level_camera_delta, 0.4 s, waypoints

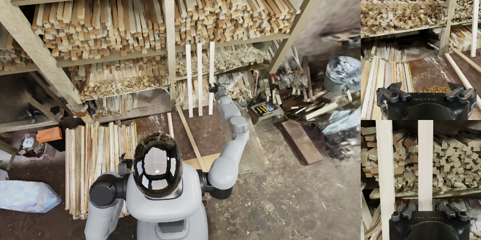R 246 1306 1028, -17 41 90, 98 0 18, 30. L -300 1330 473, 6 55 83, 100 -1 -7, 102. Camera 1597, 0 88 48, 100 0 0

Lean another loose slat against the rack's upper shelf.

R501505502500500500485
